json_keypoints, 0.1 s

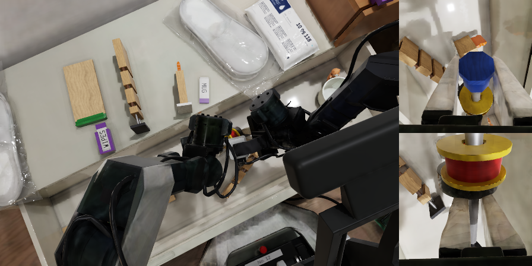R 335 -45 -17, 31 29 -90, 95 -7 31, 14. L 332 95 22, 28 -2 -96, 95 -12 28, 34. Camera 251 119 762, 17 -7 -98, -40 -92 0
{"right": {"points": [297.6, -79.2, 91.3, 319.2, -43.4, -22.4, 351.1, -45.6, -12.1]}, "left": {"points": [298.2, 97.4, 137.3, 357.5, 92.0, 29.7, 306.1, 98.5, 14.5]}}

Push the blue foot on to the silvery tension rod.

{"right": {"points": [296.7, -85.7, 94.9, 323.4, -53.4, -18.0, 342.5, -55.7, -12.3]}, "left": {"points": [298.3, 96.9, 137.3, 368.3, 90.4, 32.9, 296.3, 99.6, 11.5]}}
